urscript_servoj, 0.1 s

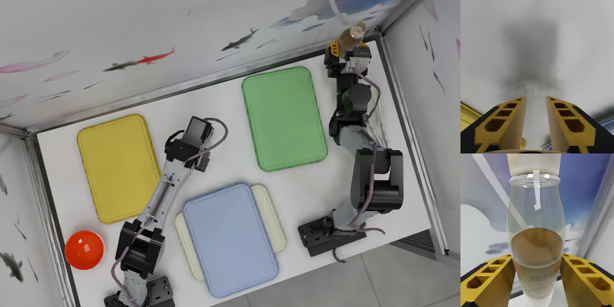R joints -21 109 45 62 0 0, 475 -493 178, 93 -36 -4, -36 -93 0, 56. L joints -42 132 105 -61 0 0, 341 9 30, 4 -3 -100, -66 -75 0, 27. Camera 230 -65 1212, 7 -3 -100, -34 -94 0
servoj([-0.3697, 1.9106, 0.7935, 1.0764, 0.0044, -0.0069]) # right
rq_move(103) # right
servoj([-0.7266, 2.3052, 1.8400, -1.0597, 0.0056, 0.0012]) # left
rq_move(181) # left

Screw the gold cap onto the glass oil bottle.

servoj([-0.3740, 1.9072, 0.8037, 1.0878, -0.0088, -0.0066]) # right
rq_move(216) # right
servoj([-0.7281, 2.3442, 1.8348, -1.0491, 0.0098, -0.0004]) # left
rq_move(255) # left
